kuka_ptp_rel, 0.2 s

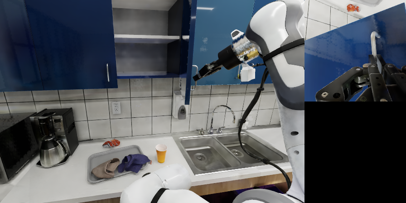R joints 23 -75 -36 -108 -1 85 -45, 196 -206 677, 65 51 -57, -62 79 1, 8. Camera -364 86 751, 94 -17 -28, -18 -98 0

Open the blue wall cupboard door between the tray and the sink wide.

PTP_REL {A1 1.49, A2 0.58, A3 -1.23, A4 2.68, A5 -0.51, A6 -1.95, A7 -1.01}
GRIP(0.4)
